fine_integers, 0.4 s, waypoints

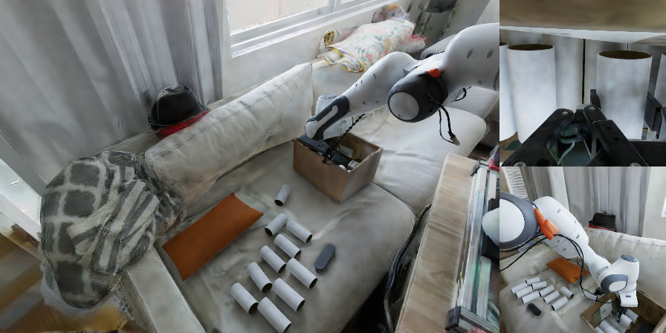R 563 -322 237, -8 2 -100, 97 -23 -8, 43. Camera 275 543 1071, 47 -54 -70, -79 -61 -6
56291,-32184,23669,-24089,-19094,751,4322

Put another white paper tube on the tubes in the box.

56240,-32274,24016,-24102,-19098,798,5343
